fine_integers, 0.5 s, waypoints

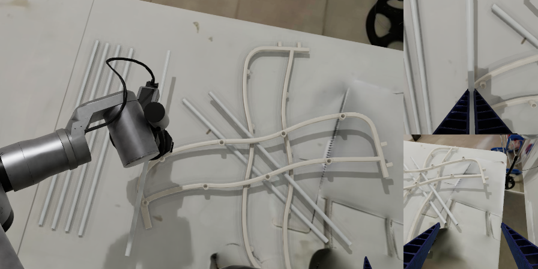R 246 -318 152, 80 21 -56, 25 -97 -1, 103. L 391 221 83, 19 0 -98, 3 -100 0, 8. Camera 134 47 1162, 27 6 -96, 21 -98 0
24631,-31819,15225,-26492,-3303,-14014,10340,39064,22143,8321,-31259,-509,-3057,842

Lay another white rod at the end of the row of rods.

24631,-31819,15225,-26492,-3303,-14014,10340,40971,30089,4941,-31312,-39,-2676,0
